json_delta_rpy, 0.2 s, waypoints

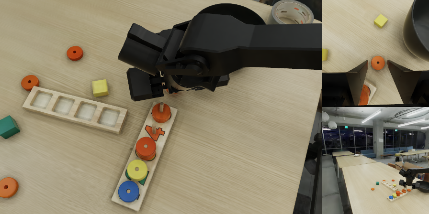R 460 -192 29, 12 -43 -89, -96 -28 0, 47. Camera 456 129 549, 4 -44 -89, -100 -9 -1

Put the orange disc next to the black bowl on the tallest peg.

{"arm": {"position": {"x": -0.7, "y": -0.1, "z": -4.2}, "rotation": {"roll": 0.2, "pitch": -0.1, "yaw": 0.1}, "grip": 0.56}}
